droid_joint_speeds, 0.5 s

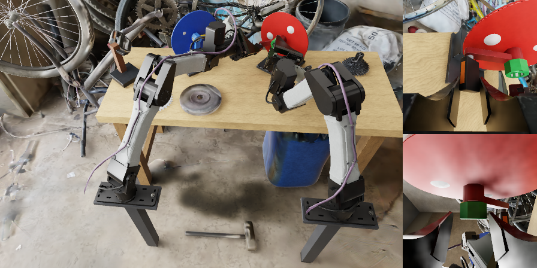R joints 28 121 62 71 37 99, 529 -138 683, 97 -17 17, 21 24 -95, 57. L joints -28 137 110 15 19 -42, 559 -59 637, 66 -72 -18, -42 -57 71, 30. Camera -410 -17 1332, 61 12 -78, 12 -99 -6

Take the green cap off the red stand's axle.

[0.00, 0.01, 0.00, 0.03, 0.00, -0.01, 0.34, 0.00, 0.00, 0.00, 0.00, 0.00, 0.00, 1.00]
